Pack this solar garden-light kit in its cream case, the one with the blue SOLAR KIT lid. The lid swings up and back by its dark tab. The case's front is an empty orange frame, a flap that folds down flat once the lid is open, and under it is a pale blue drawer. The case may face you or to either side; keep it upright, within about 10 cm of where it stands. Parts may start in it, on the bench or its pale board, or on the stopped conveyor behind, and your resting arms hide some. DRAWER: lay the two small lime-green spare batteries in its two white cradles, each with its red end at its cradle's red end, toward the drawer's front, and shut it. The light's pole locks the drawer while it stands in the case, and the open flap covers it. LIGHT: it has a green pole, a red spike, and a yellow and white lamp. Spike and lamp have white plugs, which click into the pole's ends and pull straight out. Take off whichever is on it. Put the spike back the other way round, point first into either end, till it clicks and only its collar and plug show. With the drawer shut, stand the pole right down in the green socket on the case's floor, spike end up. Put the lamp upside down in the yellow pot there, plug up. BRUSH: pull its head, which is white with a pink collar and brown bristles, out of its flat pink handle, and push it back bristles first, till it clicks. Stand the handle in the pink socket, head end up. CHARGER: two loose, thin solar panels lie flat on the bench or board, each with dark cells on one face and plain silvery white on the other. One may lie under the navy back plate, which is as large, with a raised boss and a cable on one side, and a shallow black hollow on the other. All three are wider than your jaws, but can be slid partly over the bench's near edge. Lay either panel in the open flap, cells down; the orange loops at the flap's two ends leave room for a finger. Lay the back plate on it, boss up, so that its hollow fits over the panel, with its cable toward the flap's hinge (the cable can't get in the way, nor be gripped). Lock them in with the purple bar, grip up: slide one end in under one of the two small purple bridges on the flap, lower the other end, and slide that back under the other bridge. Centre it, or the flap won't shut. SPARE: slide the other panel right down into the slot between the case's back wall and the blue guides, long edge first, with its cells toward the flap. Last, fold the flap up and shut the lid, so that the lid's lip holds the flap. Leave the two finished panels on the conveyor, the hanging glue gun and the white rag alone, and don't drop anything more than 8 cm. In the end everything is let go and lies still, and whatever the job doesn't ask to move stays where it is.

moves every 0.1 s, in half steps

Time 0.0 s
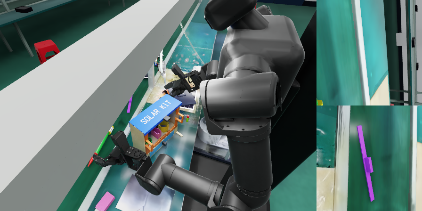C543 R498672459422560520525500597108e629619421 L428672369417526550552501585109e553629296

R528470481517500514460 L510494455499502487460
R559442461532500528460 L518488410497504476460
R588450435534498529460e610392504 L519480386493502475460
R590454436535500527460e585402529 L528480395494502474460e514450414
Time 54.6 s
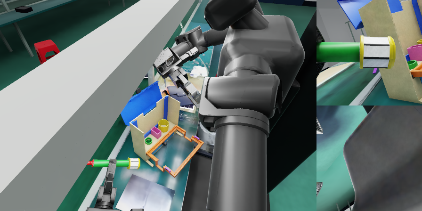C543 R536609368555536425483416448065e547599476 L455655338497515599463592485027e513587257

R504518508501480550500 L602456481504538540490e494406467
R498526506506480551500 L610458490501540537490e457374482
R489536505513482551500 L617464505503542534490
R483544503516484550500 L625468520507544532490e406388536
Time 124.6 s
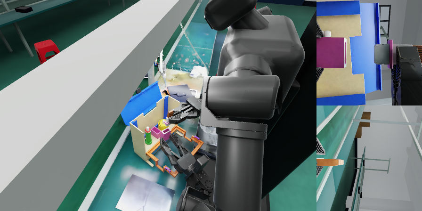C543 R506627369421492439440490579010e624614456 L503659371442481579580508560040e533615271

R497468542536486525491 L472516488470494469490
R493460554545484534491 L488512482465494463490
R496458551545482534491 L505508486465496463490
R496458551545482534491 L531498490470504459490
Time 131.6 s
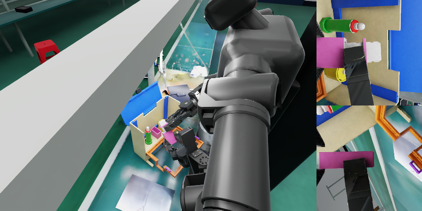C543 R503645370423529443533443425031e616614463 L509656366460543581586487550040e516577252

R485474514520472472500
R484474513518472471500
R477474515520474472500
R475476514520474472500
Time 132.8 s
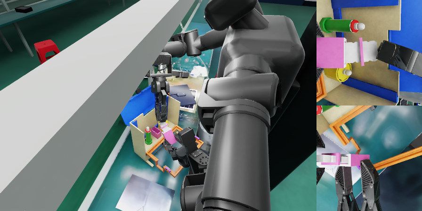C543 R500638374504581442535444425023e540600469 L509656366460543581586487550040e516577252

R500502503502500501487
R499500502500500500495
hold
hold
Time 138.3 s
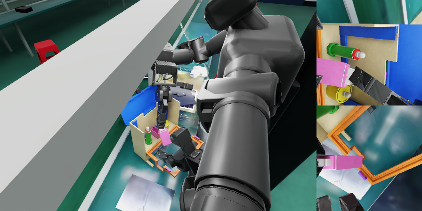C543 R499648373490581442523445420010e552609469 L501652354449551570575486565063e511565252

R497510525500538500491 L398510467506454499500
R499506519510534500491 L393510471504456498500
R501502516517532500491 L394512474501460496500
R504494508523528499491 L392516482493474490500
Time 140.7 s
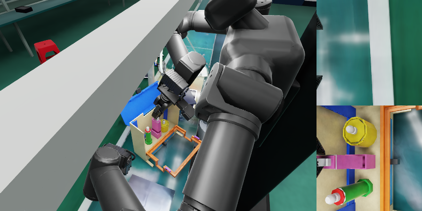C543 R493652393473593524433500425010e517572456 L454688331485599507536499593063e501591265

R499512502505500503491
R503514500507498505491
R500508500e488484479
R502504501e491484489
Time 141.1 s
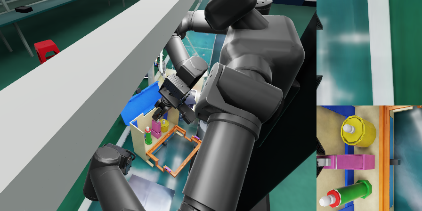C543 R493654393471592527433501425010e516571452 L454688331485599507536499593063e501591265

R497498500
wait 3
R500502500
R500506500
R500508500
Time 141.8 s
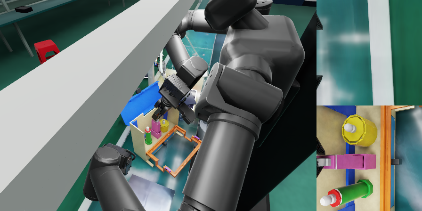C543 R492655393470592527434501425010e515570452 L454688331485599507536499593063e501591265

R500508500
R500512500e494492491
R500516500e495494489
R500510503
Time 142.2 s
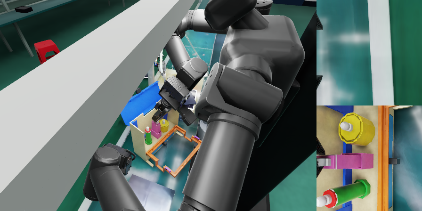C543 R492657392470592527434500425010e515570451 L454688331485599507536499593063e501591265

R500512503
R502516501
R502514501
R500512500
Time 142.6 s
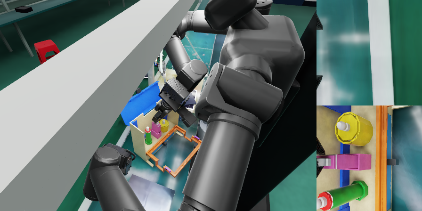C543 R493659393470592527434501425010e515571450 L454688331485599507536499593063e501591265

R500514500
R500512500
R502514501
R500516500
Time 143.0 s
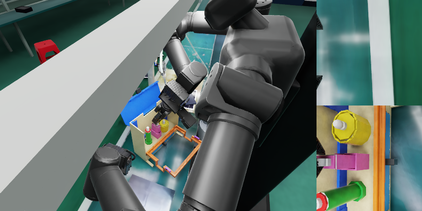C543 R493661393470592527434500425010e515572450 L454688331485599507536499593063e501591265

R502514501
R500512500
R500514500
R500512500
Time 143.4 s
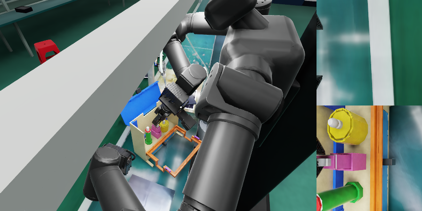C543 R493664393470592527434501425010e515574450 L454688331485599507536499593063e501591265

R502508501
hold
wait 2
R500502500500500500517 L501522496
R500502500500500500517 L500546493498500499500
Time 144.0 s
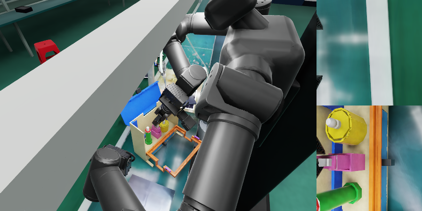C543 R493665393470592527434501425016e515574450 L453691331484598507536499593063e501592266

R502480497500500500514 L506548495
R506458495500500500506 L507538497
R507444490 L508522496
R507444490 L515514496
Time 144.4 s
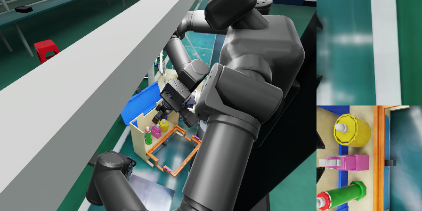C543 R494657392470592527434501425025e514570449 L454697330485599506535500593063e502595267

R502466494 L518508496
R500488497 L519506494
L531502490
L546502486498504499500
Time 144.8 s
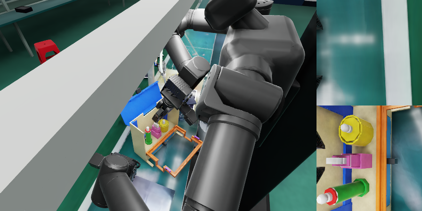C543 R494654391470592527434500425025e514568449 L458698328484599506536500593063e503593265

Re496486495 L556502486498506499500
Re496484492 L560504484500506497500
L559504486500506497500
L552504485
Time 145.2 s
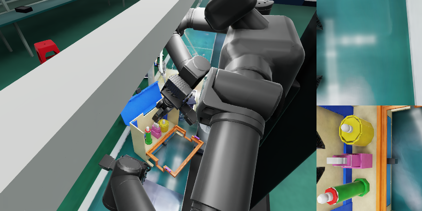C543 R494654391470592527434500425025e513567448 L467698326484598506539500592063e506589261

L545504488500504497500
L529504494
L526504494
L527504492
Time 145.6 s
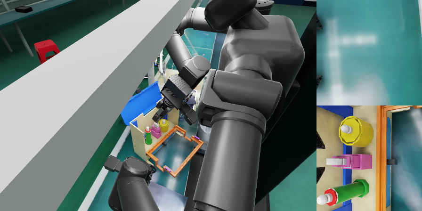C543 R494654391470592527434501425025e513566448 L471698325484598507540501592063e507586259

L530506492500504497500
L529506494
L530506492
L527504492
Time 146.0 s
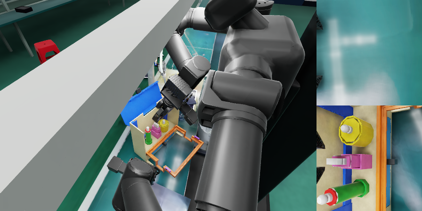C543 R494654391470592527434500425025e513566448 L474698324483598507541501591063e508584258

L526504494
L521504495
L517504497
L514504498
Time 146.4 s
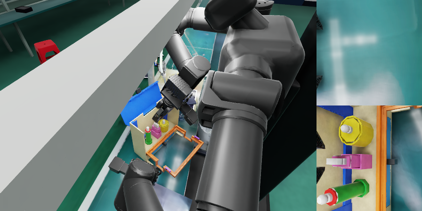C543 R494654391470592527434500425025e513566448 L475698323483598507541501591063e508583257

L514504498
L514504498
L514504498
L511504498
L511504498
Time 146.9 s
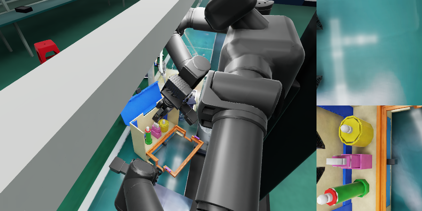C543 R494654391470592527434500425025e513566448 L476698323484598507541501591063e508583257

L508504499
L508504499
L506502499
L504502498
L504502498
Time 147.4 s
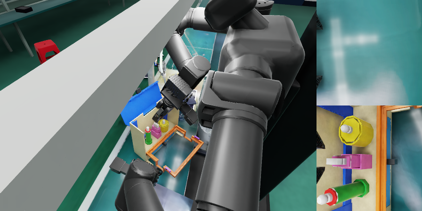C543 R494654391470592527434500425025e514567451 L476698323484599507541500591063e508582257

R514478512483510490500 L500476500
R528454527467520481500 L497452500
R529442535459526478500 L510456493514484512465
R530442531459524478500 L527470482527468521465
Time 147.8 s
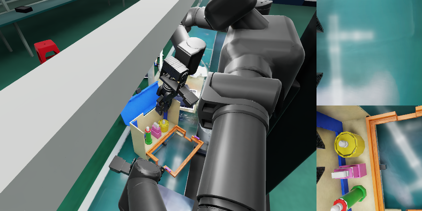C543 R500646396486599509425495434025e525569469 L478691322479597512533495594047e507574255

R528442530458524480500e605520611 L570490467526464516473
R513464519474516489500e564506562 L557496474516476509489
R512462521475516490500 L561498477520474509500
R526462529470522484500 L556486481532462520500
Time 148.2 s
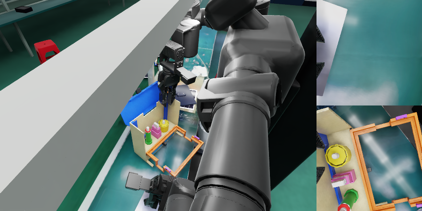C543 R506638401498599488416492446025e542572484 L488689318464590523513480597029e509566253

R523460543466530483500 L591490469533458516500
R525472547470532484500 L593484476537460517500
R524480556474536484500 L592480477539464518500
R526494560477538484533 L594476478539466518500
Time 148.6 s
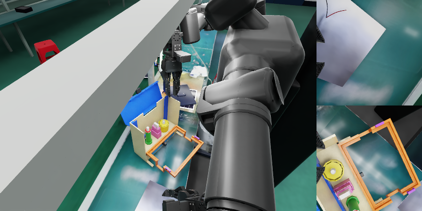C543 R511632410505594467405494469029e565574495 L506685314444575535492453588028e522576250

R524504566482540484533 L589472482541466519500
R525518572486542485524 L585474484542466520500
R523528578490546486509 L580476483542466520500
R524540583494548484500 L574478486542466520500e632518515
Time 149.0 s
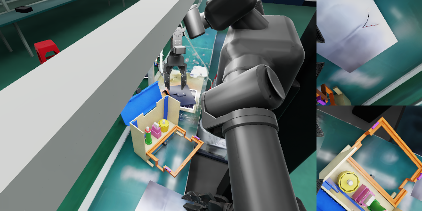C543 R516636424502590456400502500057e586570498 L523680312428555541482427566028e544587252

R525546586497548483500 L568476484545462522500e644500521
R526550587497550483500 L561484472548460526500e643500533
R528550588499550484500 L553494464548458529500e631508547
R529546584500550483500 L525526454545460530500e605536562
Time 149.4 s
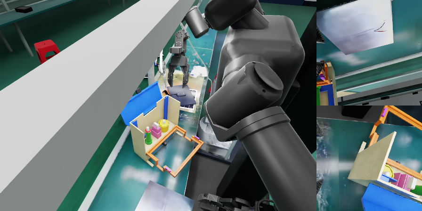C543 R521645441496589454407513534058e599563498 L536678310411529536482407531028e568591259

R526542577501548481500 L499556450540464531500
R521538571506546482500 L466582451536470533500
R520534566510546483500 L452596454534472532500
R523546568516542487500 L435566474519482521500
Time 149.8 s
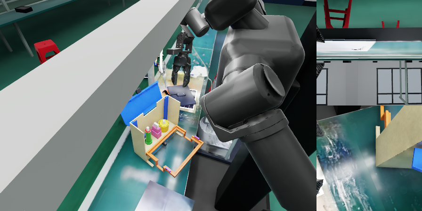C543 R525653454492592461426521564058e603561497 L533693301402504520496400502028e575607275

R525558572521536488500 L430534495506492512500e493540541
R537570573522534486500 L432510503503498507500e501510513
R537576573525532489500 L434502500
R540578572526532487500 L457496499
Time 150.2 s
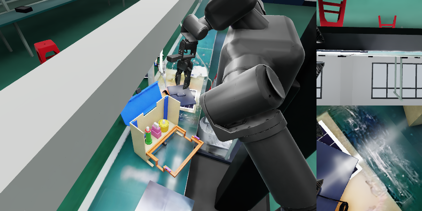C543 R531668470492598481446512583058e602563497 L522696301402501518499400499028e574611279

R539578569524532487500 L480494501
R538580571524532487500 L491498499
R541580573525532486500 L491498499
R525548540513518492500 L491498499e510498507
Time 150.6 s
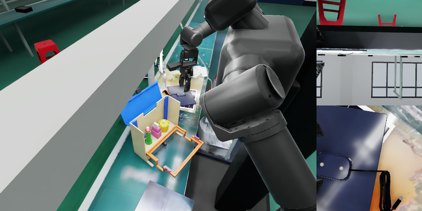C543 R538682484497600499466500594058e598568498 L521696302402500518500400499028e574611278

R512516511502506497500 L491498499e510498507
L497500493
hold
hold
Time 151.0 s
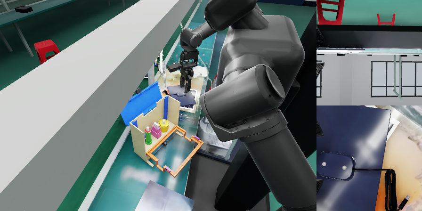C543 R539683485498600499467500594058e598569498 L520696301402500518500400500028e575611279

hold
hold
hold
hold
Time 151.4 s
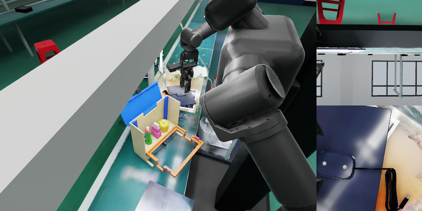C543 R539683485498600500467500594058e598569498 L520696301402499518501400500028e575611279

hold
L500500500498500499472
L500500500498500499472
L499498502500500500481
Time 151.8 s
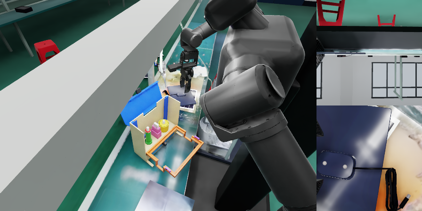C543 R539683485498600500467500595058e598569498 L520696301402501518500400500003e575611279

hold
hold
hold
L497472500502502501498
L497446500502504501498
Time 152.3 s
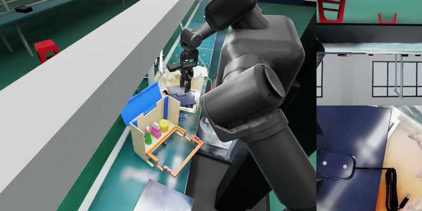C543 R539683485498600500467500595058e598569498 L520693302402500519500400500003e575608276

L489428505503522502498
L482422512508540503498
L475424511508548503498e451432421
L476428517509548501498e444434431
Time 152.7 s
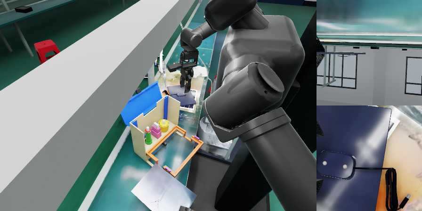C543 R539683485498600500467500595058e598569498 L516677304411496545501400495003e567596261

L478440514507548500498
L480454518506550499498
L483470520502550497498
L487482522502550497498
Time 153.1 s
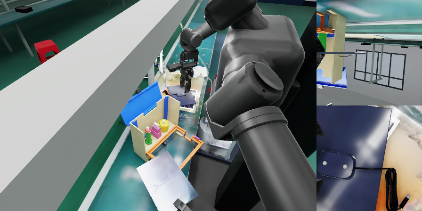C543 R539683485498600500467500595058e598569498 L512669308433495574497400491003e551586252

L488488524502550497498
L487492522501548496498
L488492521501550496498
L488492521501550496498
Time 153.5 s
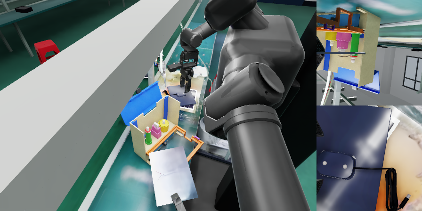C543 R539683485498600500467500595058e598569498 L511667313464496593490401492003e535583250

L485492521500548497498e445496505
L484492523500548497498e453502508
L482488539497542493498
L481484555493536490498
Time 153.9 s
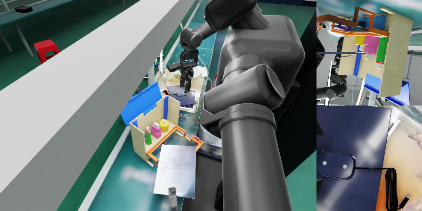C543 R539683485498600500467500595058e598569498 L510666318493499600484401498003e525582251

L489480581494530488498
L491480599493526490498
L482492605501532506498
L471504602512540521498
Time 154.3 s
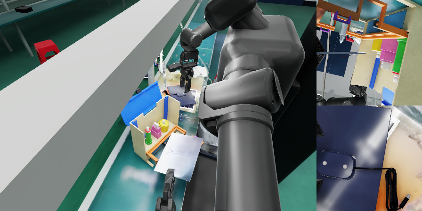C543 R539683485498600500467500595058e598569498 L509665337521504598482402508003e519586255

L456514606516542529498
L452512608518542530498
L460526580513528519498
L473540552509516511498
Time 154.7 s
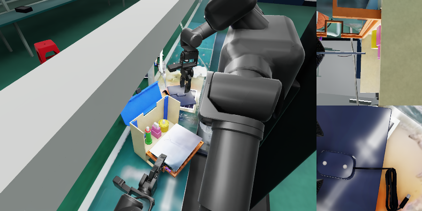C543 R539683485498600500467500595058e598569498 L503671354545501589499400501003e514605268

L489530522502506504498
L495504511
L496498502
hold
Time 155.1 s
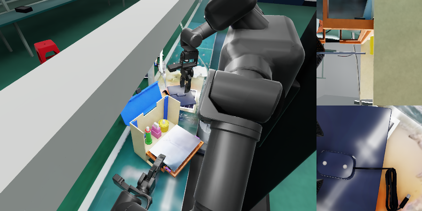C543 R539683485498600500467500595058e598569498 L502673356546501589500400500003e512608271

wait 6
L504508505500500497498
L507518507499502494498
L510522507
L505522506498500496498
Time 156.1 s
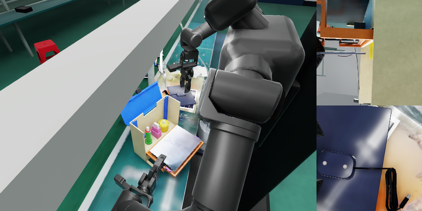C543 R539683485498600500467500595058e598569498 L503677358547500588498400501003e512611274

L502520504
L502520501
L503516500
L501512498
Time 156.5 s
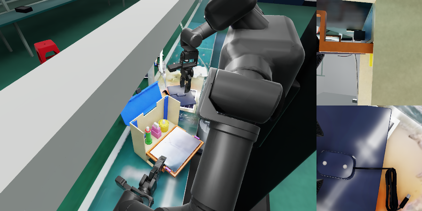C543 R539683485498600500467500595058e598569498 L503680358546500589497400502003e512613277

L500512500
L500512500
L499506502
L496502502
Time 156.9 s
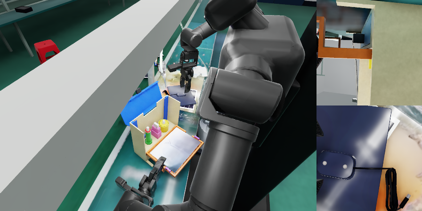C543 R539683485498600500467500595058e598569498 L503682358546499589497400501003e511614278

L493502500
L489504495
L487504491
L487504494497502505498
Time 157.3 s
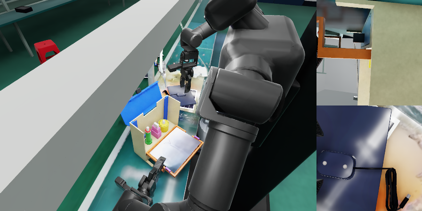C543 R539683485498600500467500595058e598569498 L503682358547498588495400500003e511614279

L488506496491500509498
L490506500493496507498
L492504501497490505498
L494506501498492503498
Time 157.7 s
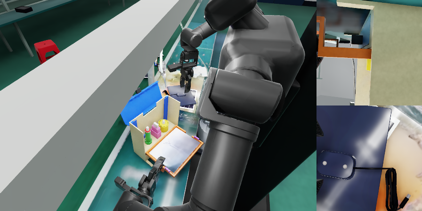C543 R539683485498600500467500595058e598569498 L502682358545502589498400503003e512613277

L494504498
L494504498
L494504498
L494504498
L494504498
L494504498
L494504498
R489524502 L494504498499500502514
R479546502 L494504498499500502512
